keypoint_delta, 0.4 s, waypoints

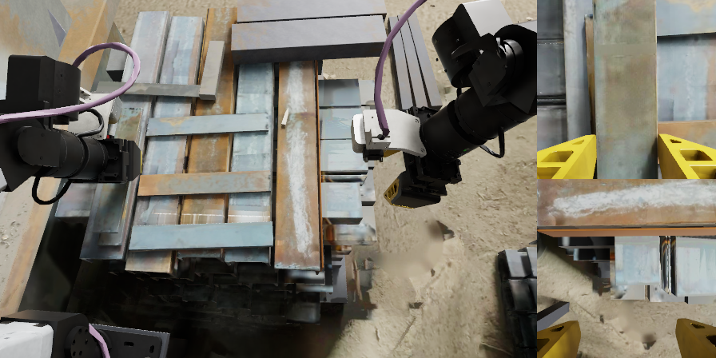R 146 454 213, -41 91 -1, 1 2 100, 61. L -271 492 258, -1 92 39, 100 2 -1, 39. Camera 554, -5 91 41, 100 5 0

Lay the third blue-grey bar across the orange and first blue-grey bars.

R500500500500500495500500504 L669489539455496507533496504
